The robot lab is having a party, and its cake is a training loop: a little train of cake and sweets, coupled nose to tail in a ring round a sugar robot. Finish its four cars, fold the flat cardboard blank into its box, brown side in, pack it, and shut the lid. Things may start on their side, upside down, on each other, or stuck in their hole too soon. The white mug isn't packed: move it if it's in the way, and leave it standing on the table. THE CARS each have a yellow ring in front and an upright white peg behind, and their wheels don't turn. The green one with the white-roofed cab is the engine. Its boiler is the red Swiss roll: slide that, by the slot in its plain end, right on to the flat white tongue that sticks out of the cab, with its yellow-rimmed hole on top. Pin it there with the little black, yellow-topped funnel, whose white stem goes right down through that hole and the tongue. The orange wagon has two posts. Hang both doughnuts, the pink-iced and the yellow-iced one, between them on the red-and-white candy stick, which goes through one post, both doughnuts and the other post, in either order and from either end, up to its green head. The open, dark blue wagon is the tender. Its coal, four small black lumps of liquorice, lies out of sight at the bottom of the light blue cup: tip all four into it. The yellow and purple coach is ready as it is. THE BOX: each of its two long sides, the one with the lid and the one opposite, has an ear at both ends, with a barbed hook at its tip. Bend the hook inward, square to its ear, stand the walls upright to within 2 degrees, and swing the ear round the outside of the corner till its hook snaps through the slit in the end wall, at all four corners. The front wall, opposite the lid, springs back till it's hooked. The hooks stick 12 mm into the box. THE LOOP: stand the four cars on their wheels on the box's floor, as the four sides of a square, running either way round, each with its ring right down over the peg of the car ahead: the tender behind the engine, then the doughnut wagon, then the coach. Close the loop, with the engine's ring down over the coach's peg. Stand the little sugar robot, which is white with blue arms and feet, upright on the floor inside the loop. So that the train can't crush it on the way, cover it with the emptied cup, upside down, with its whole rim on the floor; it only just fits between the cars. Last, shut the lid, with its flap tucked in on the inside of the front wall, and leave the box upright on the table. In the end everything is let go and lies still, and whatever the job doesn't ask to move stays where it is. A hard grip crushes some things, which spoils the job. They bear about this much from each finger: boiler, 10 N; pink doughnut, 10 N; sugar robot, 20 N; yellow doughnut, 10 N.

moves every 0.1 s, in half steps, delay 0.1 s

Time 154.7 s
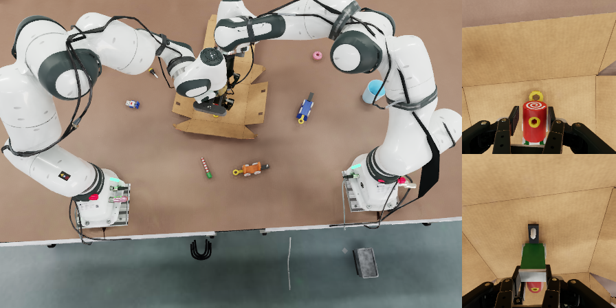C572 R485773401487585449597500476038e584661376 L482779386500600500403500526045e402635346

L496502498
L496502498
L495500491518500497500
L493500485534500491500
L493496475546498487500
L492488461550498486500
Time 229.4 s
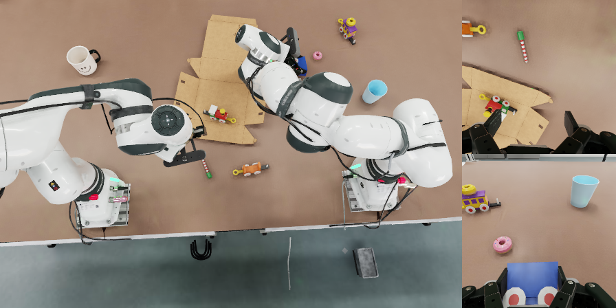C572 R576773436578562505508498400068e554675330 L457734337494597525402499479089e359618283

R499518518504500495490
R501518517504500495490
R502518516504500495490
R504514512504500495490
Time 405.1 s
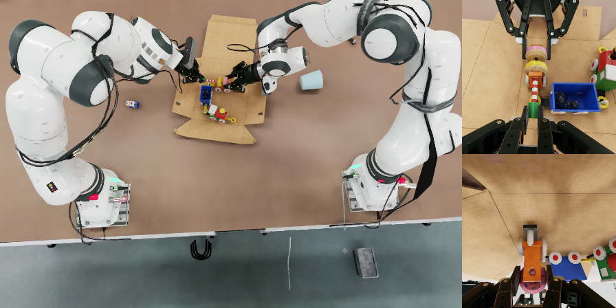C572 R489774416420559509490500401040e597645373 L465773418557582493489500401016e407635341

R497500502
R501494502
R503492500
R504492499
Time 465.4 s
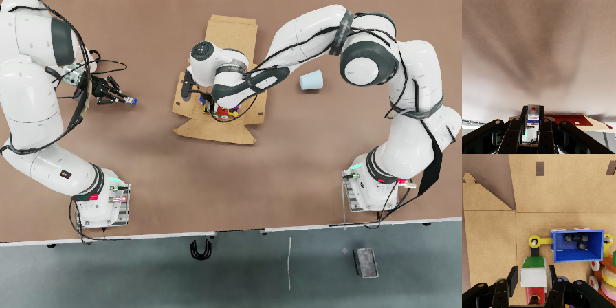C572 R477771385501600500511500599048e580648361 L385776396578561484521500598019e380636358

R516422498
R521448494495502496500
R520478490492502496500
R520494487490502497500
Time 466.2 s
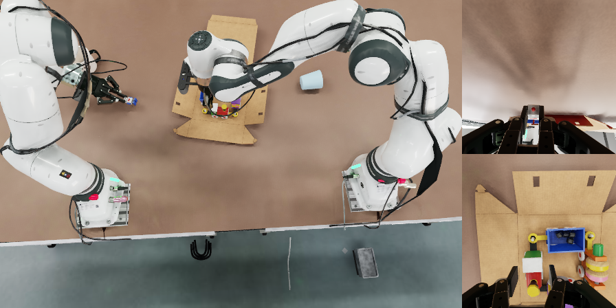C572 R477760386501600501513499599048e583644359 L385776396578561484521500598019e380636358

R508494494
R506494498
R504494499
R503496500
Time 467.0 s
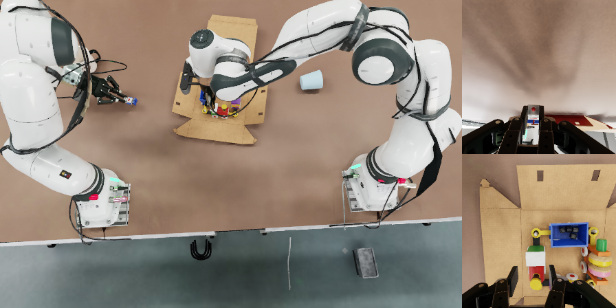C572 R479759384502600499512501599048e584643359 L385776396578561484521500598019e380636358

R494502502
R496502501
R496504501
R497504500
hold
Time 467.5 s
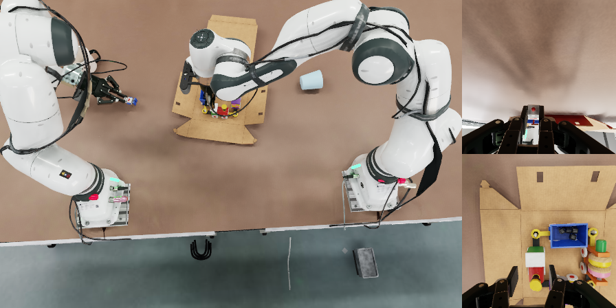C572 R479759385501600499512501599048e584643359 L385776396578561484521500598019e380636358

hold
R527498512501498492537 L502482499
R554492521502496486537 L503464500502502499500
R582488530501494479535 L503448500
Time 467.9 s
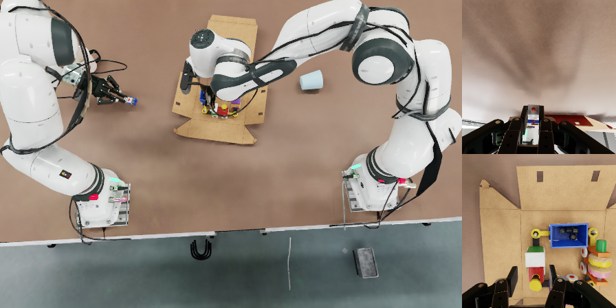C572 R479759385501600499511501599049e584643359 L385776396578561484521500598019e380636358

R575484528501494482523 L503448498
R582484527502494480510 L510446497504510499500
R589486527501492479500 L520450497509518498500
R600490528502492476500 L528452496513526497500
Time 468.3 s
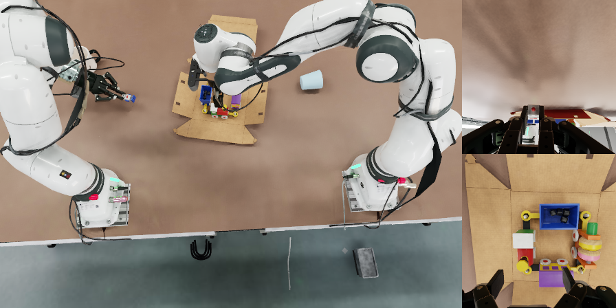C572 R489759389510599498508501600084e587641359 L384771397578560483523497597019e379634356

R584492523502494480500 L523462497512524499500
R585492525504494479500 L523468497514526499500
R589494527506492478500 L522472496514528499500
R600494531506490475500 L525472496516530498500
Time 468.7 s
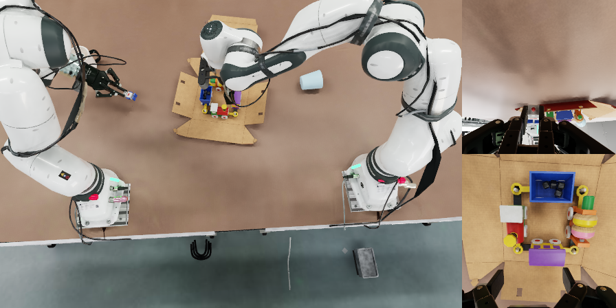C572 R501759393519598498505501600084e590639359 L387767398577560478534491594019e380632353

R585494531507492479500 L522476496513524497500
R587494537507492479500 L523476497513526497500
R592494540507490477500 L523476497515528496500
R603496544509488473500 L526474498516532495500
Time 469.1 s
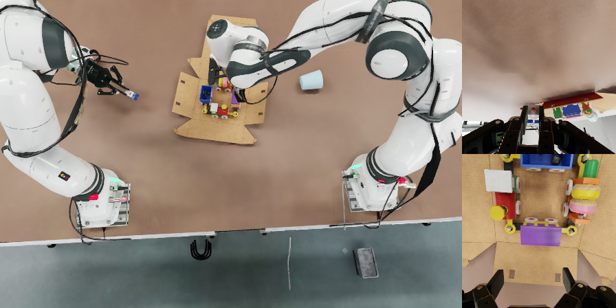C572 R512761396527596497503502600084e592637359 L390765398575561473545484588019e381632352

R583494539510490477500 L523478497513526497500
R585496541510488477500 L523478497515526496500
R590496541510488477500 L524478494515528496500
R601496546510486474500 L525476496516532495500
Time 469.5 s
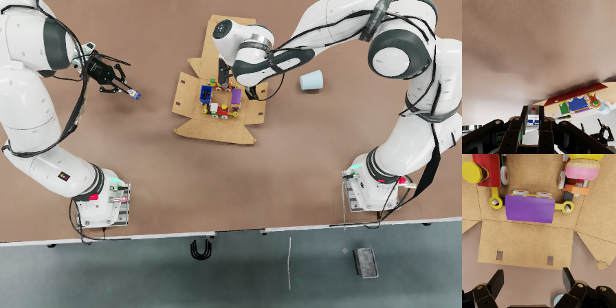C572 R522762399535594498500502600084e593636359 L393764399573561468554478582019e381632352

R583494539510488480500 L522478496513526497500
R585494541508488478500 L523478497514526495500
R589494543510488477500 L525478496515528493500
R600496547510488474500 L525478496515530493500
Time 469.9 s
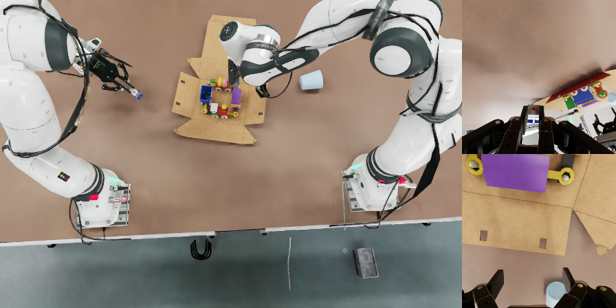C572 R535764403544590500496502600084e595635359 L396762400570561463563470571019e382632352

R582494540510488477500 L520482497512526496500
R585496541508488478500 L520482497514526495500
R586496542509488475500 L522482496514528495500
R597498546509486473500 L525482496515532493500
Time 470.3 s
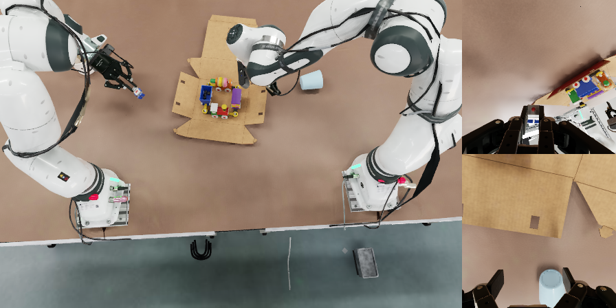C572 R547766407551586502493502600084e596635360 L399760400568561459570464561019e383632352

R580496542508488478500 L522484496512526496500
R577504541508488478500 L522486496514528495500
R580510544508488478500 L522486496514530495500
R587516547509486475500 L525486496515532493500
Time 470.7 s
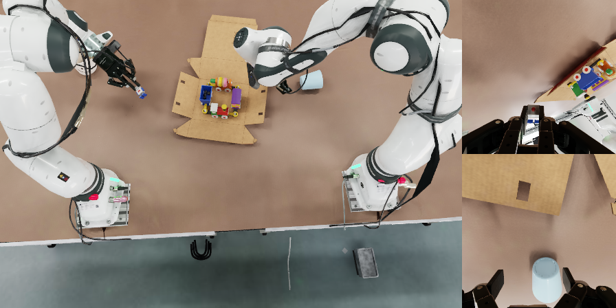C572 R558768411559581504490502599084e597635361 L403759400565561454575457550019e384632352

R569514540507488479500 L519488498512526496500
R545508531506490485500 L524488499514532492500
R520502525507492489500 L530486497519540488500
R506498524507492492500 L536486497522546486500e507500499
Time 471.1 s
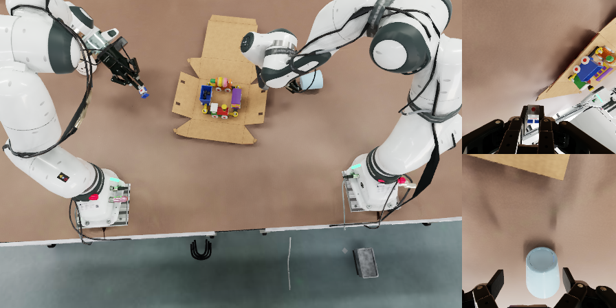C572 R568770414564577506487503599084e598636362 L406758401562561451578451539019e385632352

R503498523507492492500 L540488499522550486500
R503498523507492492500 L543488500521550484500
R503498523507494492500 L541488501521550481500
R501498517505496494500 L537490502521550481500
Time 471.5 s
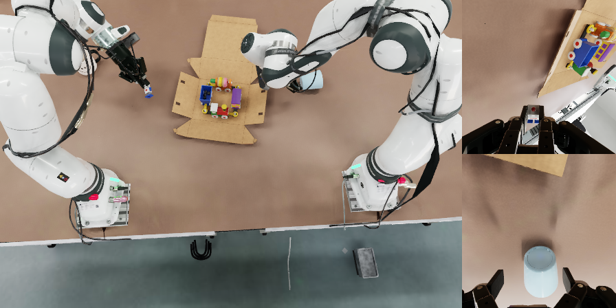C572 R569770415565576508485502599084e598636362 L413756400555561443579440512019e387633352

R497500512505498496500 L535492503521550481500
R493500508 L538494503520550480500
R492500506 L540496502520552480500
R494500502 L540498502520552480500
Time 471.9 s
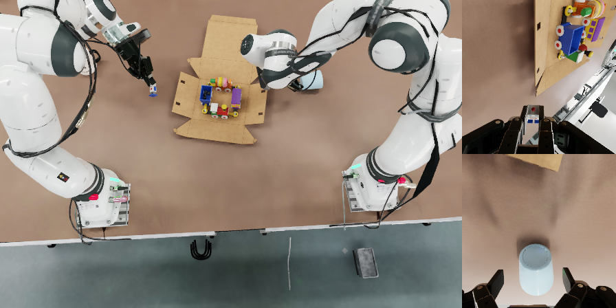C572 R569770417566575510483501599084e597636363 L419753401549562438571431487019e389634353

R496500501 L542498503520552480500
L542498503518550478500
L544498501517550479500
L542498503517550479500
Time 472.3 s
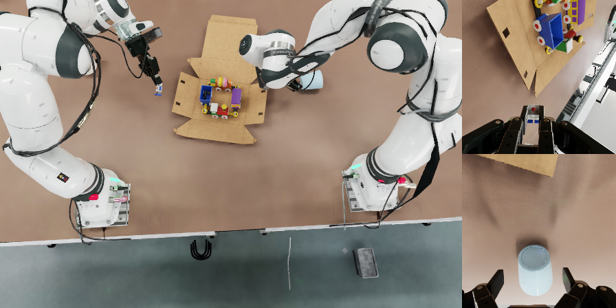C572 R568770417566574511484500599084e597637363 L426752401541562433556425465019e391635354

L542500503517552477500
L545500503517552477500
L545500503517550477500
L545500503516550475500
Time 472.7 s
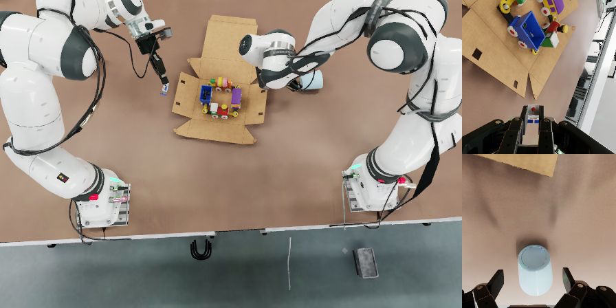C572 R568770417566574511484500599084e597637363 L433751400534563430535423447019e394637354

L547498502516550475500
L547498502516550475500
L548500503516550475500
L548500503515550473500
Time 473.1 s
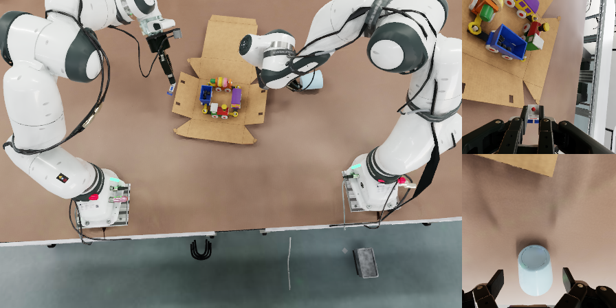C572 R568770417566574511484500599084e597637363 L440750400527564428510424436019e397639355

L548500503515550473500
L545502503513548475500
L541502504511542479500
L535502503509536483500
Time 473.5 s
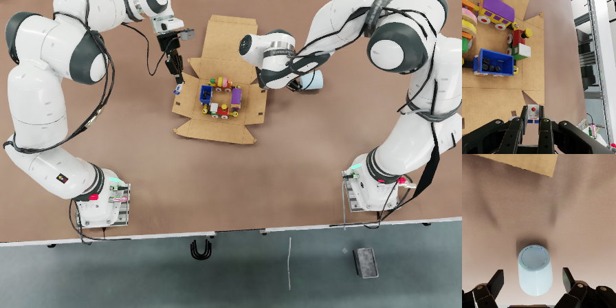C572 R568770417566574511484500599084e597637363 L448750400520565427484429432019e399641356

L524502504507526489500
L518502504507522492500e506510508
L516502505507522492500e503508508
L518502504507522489500
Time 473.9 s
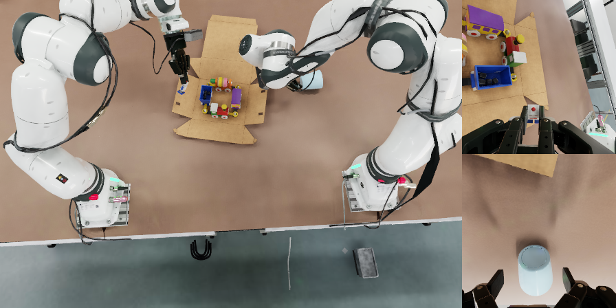C572 R568770417566574511484500599084e597637363 L451750400516566427472432432019e401643357

L519502505506520488500
L519502508506520488500
L516504508505516491500
L511504507505512494500
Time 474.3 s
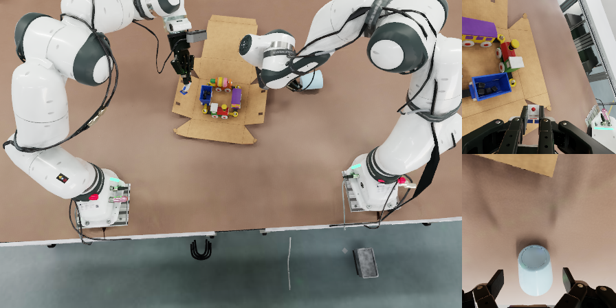C572 R568770417566574511484500599084e597637363 L454749399514567427461436434019e401643357

L505504506503508498500
L502504506504506499500
L501502507503506500500
L502502506503506500500
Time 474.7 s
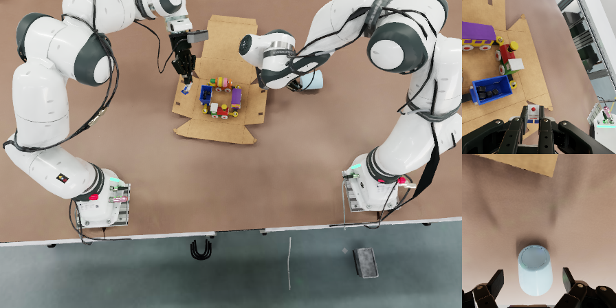C572 R568770417566574511484500599084e597637363 L455750400513567427459437434019e402644357

L502502506
L502502503
hold
hold
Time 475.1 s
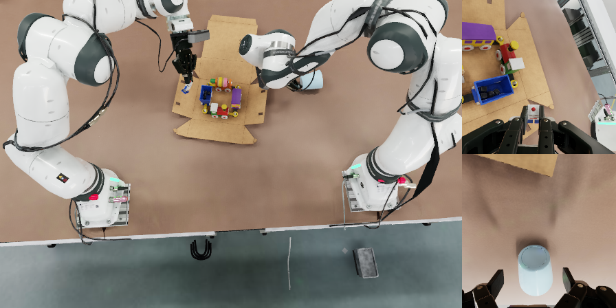C572 R568770417566574511484500599084e597637363 L455750400511568428457438435019e402644358

hold
hold
L514498499503512490500
L532498498505526481500
L544498498508536474500
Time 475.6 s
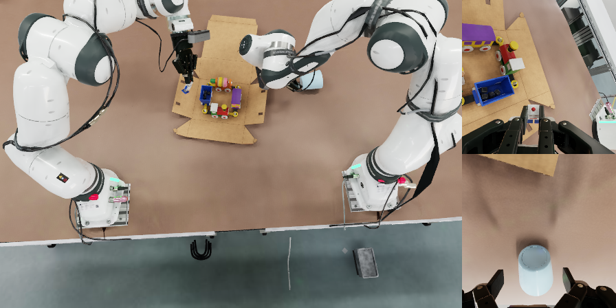C572 R569770417566574511484500599084e597637363 L456750400511568428453439436019e402645358

L553500500510540470500
L556502500510542470500
L554504501510542470500
L554504501510542470500
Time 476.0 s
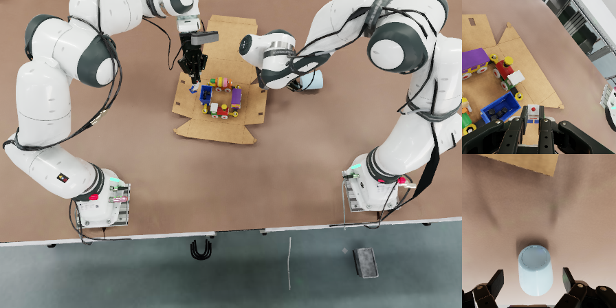C572 R569770417566574511484500599084e597637363 L463749400507570429432451445019e404647358

L554506501510542470500
L554508501511542469500
L555508503511542469500
L557512501511542469500
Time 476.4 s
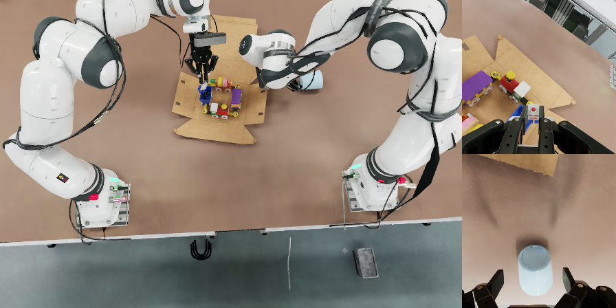C572 R569770417566574511484500599084e597637363 L471749400504572431415466460019e406649359

L558512503511542469500
L558516503511542469500
L552518502509538473500
L545516503508530478500
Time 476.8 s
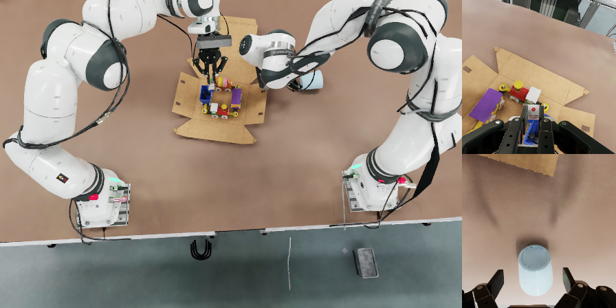C572 R569770417566574511484500599084e597637363 L477750400502574433405482477019e408652360

L537518502508524484500
L530518502507518487500
L527520502507516489500
L524520502507514489500
